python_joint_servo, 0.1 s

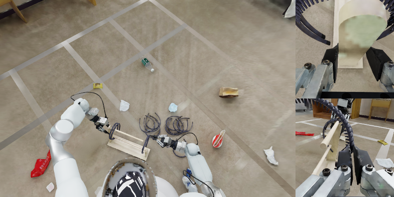R joints -54 58 3 68 31 33 -61, 411 -61 245, 30 95 -2, 95 -30 7, 5. L joints -14 -60 101 -35 -62 -34 74, 456 232 164, -33 -56 -76, -93 33 16, 38. Camera 57 -30 1510, 45 0 -89, 3 -100 2
right.servo_j([-0.951, 1.018, 0.059, 1.189, 0.540, 0.574, -1.057])
right.gripper.move(0.005)
left.servo_j([-0.239, -1.044, 1.764, -0.615, -1.078, -0.592, 1.292])
left.gripper.move(0.038)

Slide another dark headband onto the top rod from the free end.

right.servo_j([-0.921, 1.070, 0.039, 1.101, 0.514, 0.617, -1.057])
right.gripper.move(0.000)
left.gripper.move(0.000)
